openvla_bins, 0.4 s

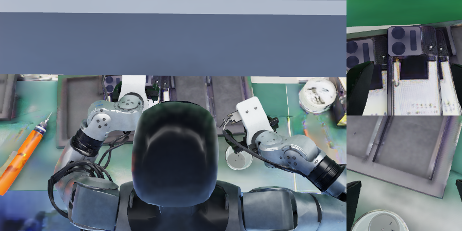R 164 25 1005, -22 -27 94, 92 -37 11, 81. L -79 -70 1011, 7 -42 91, 100 9 -4, 66. Camera 1044, 0 -34 -94

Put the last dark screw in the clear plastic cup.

107 112 154 131 136 181 255 128 128 128 128 128 128 204
